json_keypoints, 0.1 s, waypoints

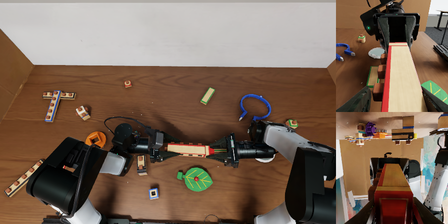R 249 -118 138, 0 97 -24, -100 2 5, 31. L 258 -8 139, -2 -100 -4, -100 2 4, 43. Camera 54 4 754, 49 3 -87, 3 -100 -2
{"right": {"points": [248.8, -235.0, 166.1, 274.7, -118.9, 136.4, 224.0, -118.1, 138.7]}, "left": {"points": [260.5, 111.8, 144.4, 226.7, -7.5, 140.3, 289.9, -8.6, 138.0]}}

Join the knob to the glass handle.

{"right": {"points": [251.1, -237.6, 163.7, 261.8, -120.7, 137.0, 241.8, -120.4, 137.8]}, "left": {"points": [263.1, 112.4, 144.4, 250.4, -7.2, 139.5, 270.4, -7.6, 138.8]}}
